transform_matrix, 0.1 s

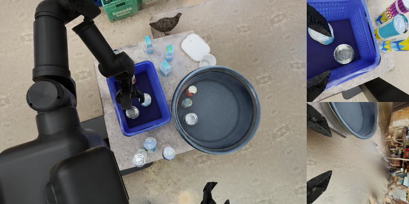R 482 -348 205, 78 19 -59, 25 -97 1, 95. L 154 217 117, -12 -39 -91, -96 29 0, 95. Camera 239 81 1113, 4 11 -99, 95 -30 1
right matrix: 0.574 0.247 0.780 0.482 0.155 -0.969 0.193 -0.348 0.804 0.010 -0.595 0.205; gripper: 0.095
left matrix: -0.263 -0.958 -0.117 0.154 -0.876 0.288 -0.388 0.217 0.405 0.000 -0.914 0.117; gripper: 0.095

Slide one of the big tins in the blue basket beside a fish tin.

left matrix: -0.351 -0.926 -0.141 0.146 -0.855 0.378 -0.356 0.200 0.383 -0.005 -0.924 0.111
